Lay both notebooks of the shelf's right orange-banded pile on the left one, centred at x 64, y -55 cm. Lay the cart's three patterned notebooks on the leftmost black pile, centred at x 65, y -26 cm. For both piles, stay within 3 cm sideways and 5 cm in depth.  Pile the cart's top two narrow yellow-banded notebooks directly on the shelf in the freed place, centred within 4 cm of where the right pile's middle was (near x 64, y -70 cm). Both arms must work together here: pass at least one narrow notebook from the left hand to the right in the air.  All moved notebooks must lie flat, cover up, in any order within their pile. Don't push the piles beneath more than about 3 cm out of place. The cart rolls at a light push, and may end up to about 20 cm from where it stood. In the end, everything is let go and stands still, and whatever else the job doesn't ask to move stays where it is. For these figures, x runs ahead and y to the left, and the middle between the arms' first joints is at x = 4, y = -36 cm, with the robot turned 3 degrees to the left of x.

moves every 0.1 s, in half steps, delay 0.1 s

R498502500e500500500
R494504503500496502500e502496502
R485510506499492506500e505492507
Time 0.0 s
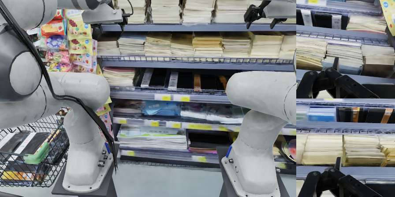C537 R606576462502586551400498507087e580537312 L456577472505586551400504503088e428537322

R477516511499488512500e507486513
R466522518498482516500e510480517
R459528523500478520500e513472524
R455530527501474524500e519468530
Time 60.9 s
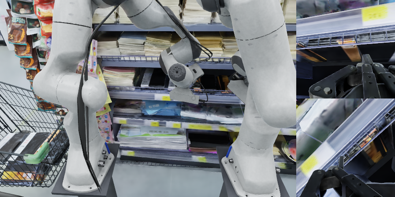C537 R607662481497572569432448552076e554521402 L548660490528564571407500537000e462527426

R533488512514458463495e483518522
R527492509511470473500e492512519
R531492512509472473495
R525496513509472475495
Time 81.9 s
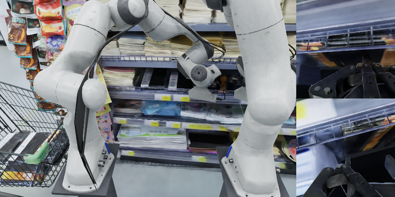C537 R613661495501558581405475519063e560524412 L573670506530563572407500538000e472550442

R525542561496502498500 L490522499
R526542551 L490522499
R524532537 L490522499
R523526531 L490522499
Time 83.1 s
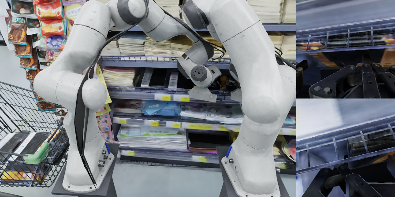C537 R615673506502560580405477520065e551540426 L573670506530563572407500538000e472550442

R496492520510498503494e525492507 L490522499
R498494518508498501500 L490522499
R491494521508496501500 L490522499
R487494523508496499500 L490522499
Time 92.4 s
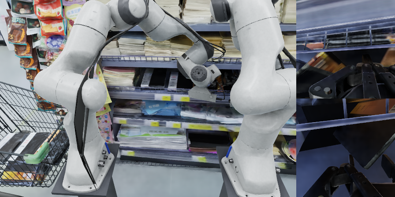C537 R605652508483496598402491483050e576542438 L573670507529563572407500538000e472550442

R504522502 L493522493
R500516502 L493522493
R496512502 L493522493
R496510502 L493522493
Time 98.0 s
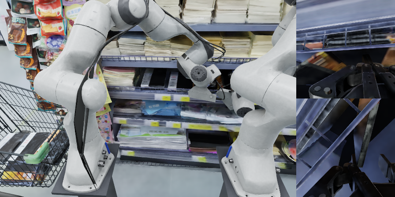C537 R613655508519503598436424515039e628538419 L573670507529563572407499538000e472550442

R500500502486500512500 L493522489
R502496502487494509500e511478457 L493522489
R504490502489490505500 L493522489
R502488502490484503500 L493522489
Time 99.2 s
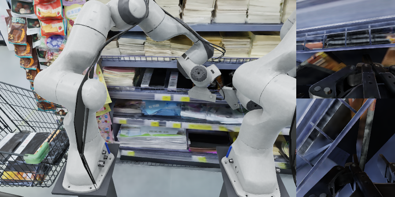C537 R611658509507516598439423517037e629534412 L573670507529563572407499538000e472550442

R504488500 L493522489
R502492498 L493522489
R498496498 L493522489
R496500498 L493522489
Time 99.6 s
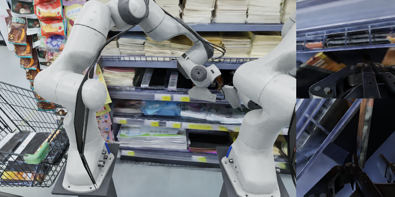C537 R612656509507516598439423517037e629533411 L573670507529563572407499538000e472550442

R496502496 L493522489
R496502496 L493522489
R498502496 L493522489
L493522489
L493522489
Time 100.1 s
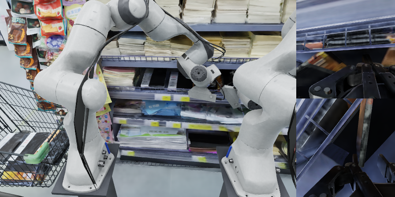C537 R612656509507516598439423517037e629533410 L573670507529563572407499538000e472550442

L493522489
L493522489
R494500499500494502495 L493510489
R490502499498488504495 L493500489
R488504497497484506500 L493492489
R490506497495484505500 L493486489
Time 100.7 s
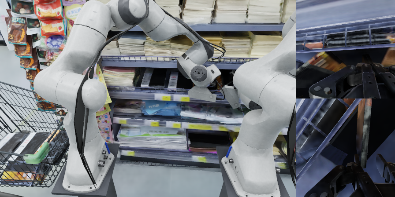C537 R611656509504516599439422515032e629532410 L573670507529563572407500537000e472550442

R496506500495488505500 L493484489
R494510503496488504500 L493478489
R491512507496486504500e508506499 L493474487
R489514511495484505500 L493468487
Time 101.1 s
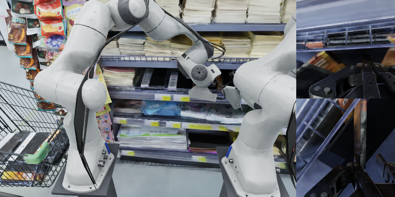C537 R609656507497517598440421512032e629532409 L573670507528563572407501536000e472550442

R491514511495484505500 L493464487
R494512513496488504500 L491464489
R499512512498494502500 L491466491
R501510512 L489468491
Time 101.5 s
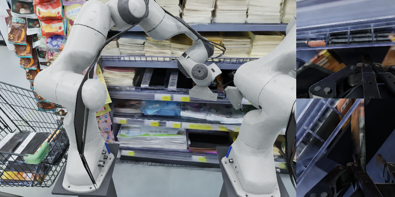C537 R607657507490519598441420509032e630532408 L573669506529564571407502536000e472550442

R501510510 L489470491
R501510510 L489472491
R501510510 L489472491
R501510510 L489472491
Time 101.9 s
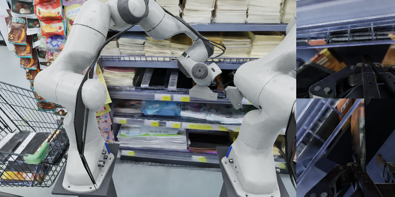C537 R607657508489519598441420509032e630532408 L573668506528564571407501536000e472549441

R501510510 L491478493
R501508508 L493488495
R499508506 L494498499
R498506502 L498506502
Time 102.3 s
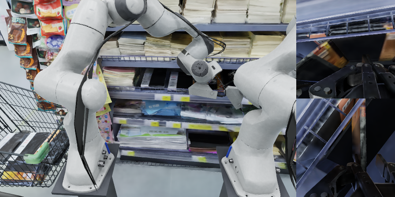C537 R607657509489519598442419509032e631533409 L572664505528564571407499537000e471545439

R496502502 L500510504
L502508504
L504506502
L506506503
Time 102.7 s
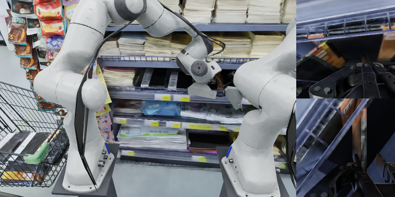C537 R607658509489519598442419509032e631533409 L571664505528564571407499537000e471545439

L506506501
L506506501
R502498496 L506506501
R502498496 L506504503
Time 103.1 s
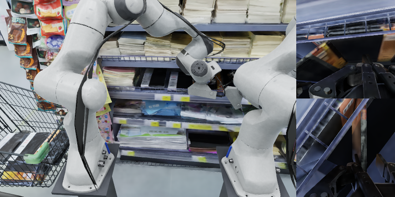C537 R607658509488519597442419509032e631533409 L571665505528564571407499537000e471545439

R502498496 L505502505
R502498496 L505500505
R502498496 L505500505
L504500504
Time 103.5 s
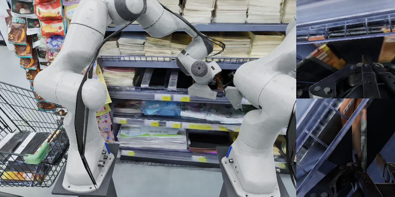C537 R607658509489519597442419509032e631533409 L572665505528565571407500537000e471546440

hold
hold
hold
R502502496500500500483 L478492481
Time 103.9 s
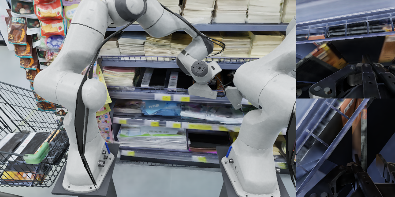C537 R607658509489519597442419509032e631533409 L572665505528565571407500537000e471546440

R506506497500500500483 L454486462
R506508497500500500486 L449484458
R506510497500498500480 L432474448
R504512498500498500484 L424466447
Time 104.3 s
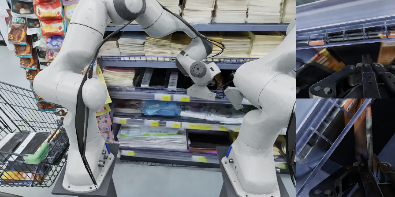C537 R608659509489519597442419510015e631533409 L570666503528566570407499538000e470545440

R504512500500498500487 L422462444
R502510502500498500491 L435464456504496496500
R502510504500500502491 L440466463504496496500
R502510504500500502491 L445468467504496496500
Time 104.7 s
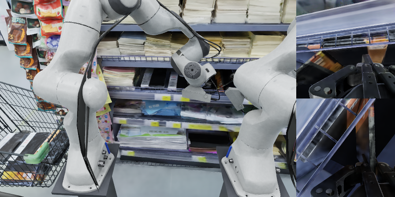C537 R609659508489520597441420509009e631533409 L563664496528566570408499538000e467539436

R502510504 L447472470504496496500
R502510504 L451474472504496496500
R502510504 L455476474504496496500
R502510504 L458476477504496496500
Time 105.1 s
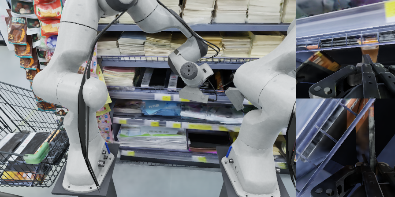C537 R609659508489520597441420509009e632534409 L559663493528566570408499538000e465535433

R502510504 L458478479504496496500
R502510504 L460478481505496495500
R502508504 L462478483505496495500
R500504504 L465480486504496496500
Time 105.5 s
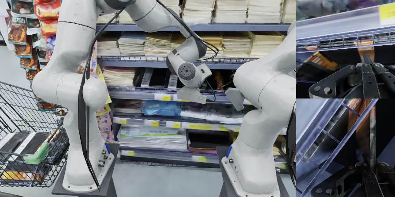C537 R609660508489520597441420509009e632534409 L556662491528566570408499538000e464533432

R500504504 L471480489502496496500
R500504504 L475482491502496496500
R500504504 L477484491502496496500
R500504504 L477484491502496496500
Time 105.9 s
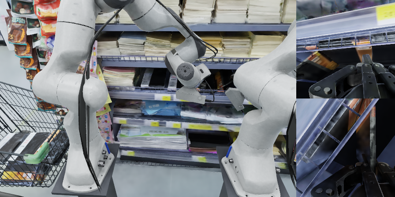C537 R609660508489520597441420509009e632534409 L555661490528566570408499538000e463532431

R500504504 L477486491
R500504504 L481486494
R500504504 L486488496
R500504504 L492492499
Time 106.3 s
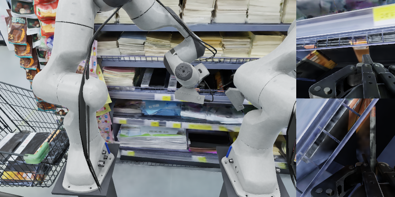C537 R609660508489520597441420509009e632534409 L553660489528565570407500537000e463530429

R500504504 L498496502
R500504504
R500504504 L502504504
R500504504 L502506504
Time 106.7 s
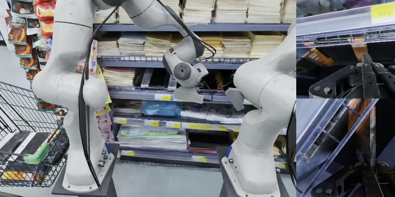C537 R609660508489520597441420509009e632534409 L552659489528564571407500537000e462529428

R500504504 L502506504
R500504504 L502506504
R500504504 L502506502
R500504504 L504506502
R500504504 L504506500
R500504504 L504506500
R500504504 L504506500
R500504504 L504504500
R500504504 L506500503
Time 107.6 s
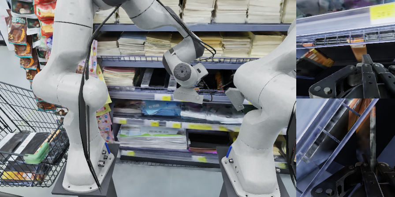C537 R609660508489520597441420509008e632534409 L552659489528564571407500537000e462529428

R500504504 L506498503
R500504504 L506498503
R500504504 L506498501
R500504504
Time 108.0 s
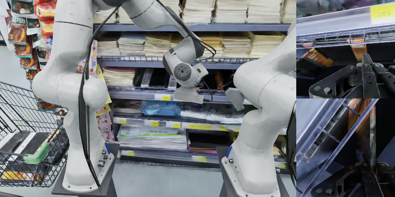C537 R609660508489520597441420509008e632534409 L552659489528564571407500536000e462530428

R500504504
R500504504
R500504504
R500504504
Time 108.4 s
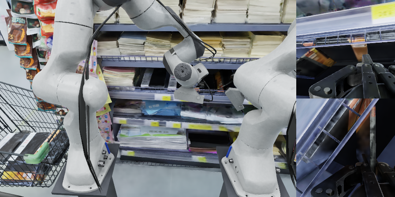C537 R609660508489520597441420509008e632534409 L553659489528564571407500536000e462530428

R500504504
R500504504
R500504504
R522496499503500512491
R545486495503500525491
R545484493505500539491
R543484491505504545491
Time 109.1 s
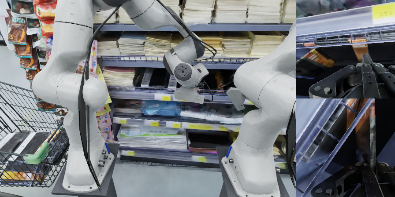C537 R609659508486519597444418508008e633534409 L553659489528564571407500537000e462530428

R523488493504506549491
R502490496506506551491
R466494500502504549491
R429498504501502546491e510518517
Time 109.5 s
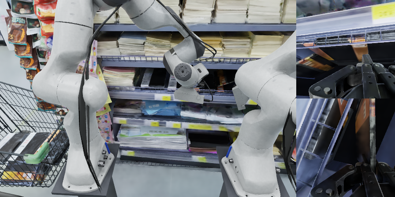C537 R614658507483514598464407507008e636536406 L553659489528564571407500537000e462530428

R500500500500500500491
R500500500500500500491
R516500500
R516500500
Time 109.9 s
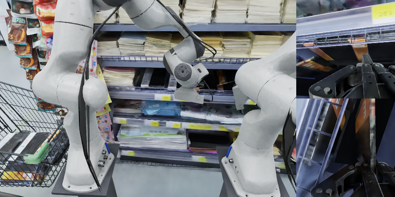C537 R613658506483513598469405507008e637536406 L553659489528564571407500537000e462530428

R516500500
R518500502
R518500502
R518498502
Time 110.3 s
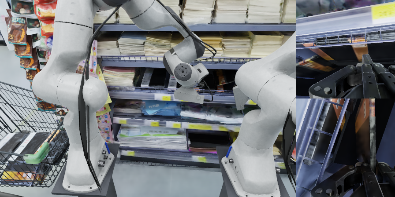C537 R613658506482513597468405507008e637536406 L553659489528564571407500537000e462530428

R515498490
R515496476
R508496467
R501496458500504500491
R470494462497504510491
R439490471496504518491
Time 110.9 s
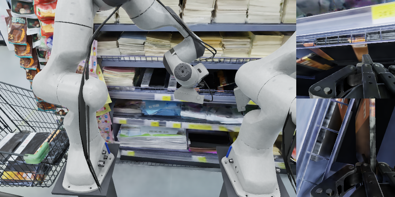C537 R614659504482514597468406508008e637537405 L553659489528564571407500537000e462530428

R411484483495502526491
R396480498496504532491
R409478501497504528491e474488519
R405480503496504530491e473490525
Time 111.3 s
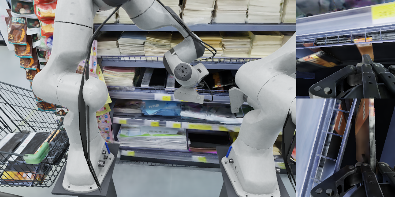C537 R607661502482516597475404511009e638537406 L553659489528564571407500537000e462530428

R407480503496504530491
R419478504497504528491
R431478504497506526491
R445478504495506522491
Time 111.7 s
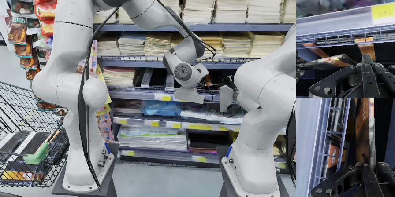C537 R592662503479517596489402515009e636539411 L553659489528564571407500537000e462530428

R453480503496508520491
R458480501496506518491
R468482498496506514491
R478486501493506511491
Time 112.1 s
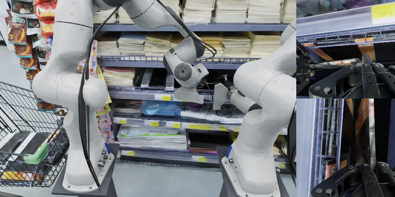C537 R586661504479517596496401517009e636540413 L553659489528564571407500537000e462530428

R483490504489506511491
R485492506487504509491
R485494510485502508491
R486496514483502508491
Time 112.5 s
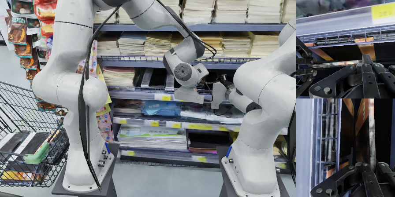C537 R585662505480520596499402520008e635539413 L553660489528565571407500537000e462530428

R490498517483502508491
R490498515485502506491e482482496
R492496513489502505491e486486496
R493496511491502505491
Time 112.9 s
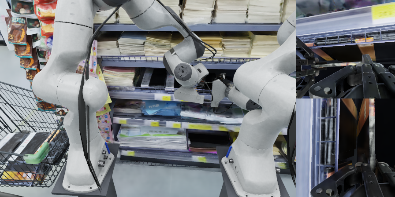C537 R584662506479524595501403525008e633538413 L553660489528565571407500537000e462530428

R495494507493502505491
R495494507496504504491
R495494507496504504491
R495494507496504504491
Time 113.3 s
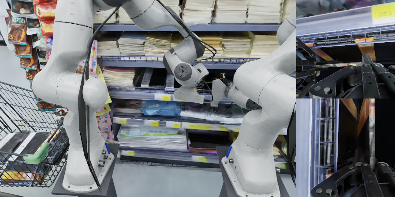C537 R584662506479525594501403526008e633537413 L553660489528565571407500537000e462530428

R495494507496504504491
R495494507496504504491
R495494507496504504491
R495494507496504504491
R495494507496504504491
R495494507496504504491
R504492500504502500491 L469500506500496500514
R513490495512502499491 L438500511500494500513
R515488494516502498491 L430500512500492500510
R517484490516504498491 L410496511500490498514
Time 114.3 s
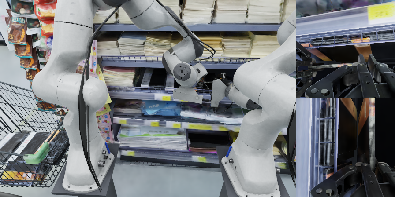C537 R584662506478524595501403524008e633538413 L550660491526565571406499535013e462529428

R520482486516506500491 L402494511500488496513
R522482486512506499491 L411492506503490494512
R526480481510506499491 L407490503503490494517
R527478477506506499491 L411490502503490494513
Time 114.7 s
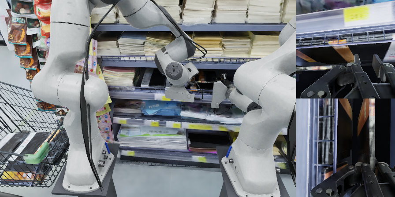C537 R585661505477518596501402519008e636540413 L538661494522565573405498531028e458527427

R527476475506506499491 L415492500500490496511
R519476478504504498491 L436492498500492496500
R509474479 L446492498501494494513
R502474482 L452492496501494494513
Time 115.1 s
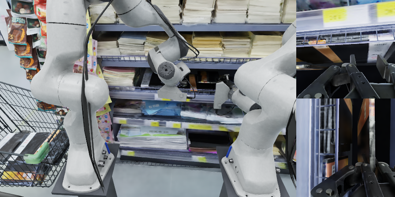C537 R588661504479518596501402519008e637540411 L528660496519565573404498526041e455524424

R496474483 L454494495501496494510
R496474483 L456496495503496494500
R496474483 L462496496503496494500e475490493
R498474486 L466496494500496496500e476492497
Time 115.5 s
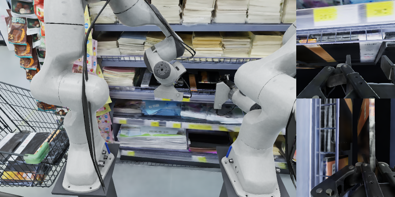C537 R589661504480518596501402518008e637539411 L523660496517565574403498524053e453523423

R499476488 L468496496502496496500
R499482494 L470496496
R498488500e501496490 L472496495
R498494502e505502495 L481494494
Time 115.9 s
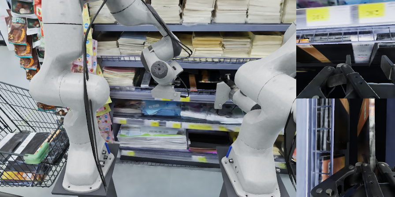C537 R589658502480516597500401517008e636537409 L519660497516566574403499523053e451522423

R500500504 L487494492
R502506504 L491492491503498494500
R500508504 L493494491503498494500
R500508504 L493494491503498494500
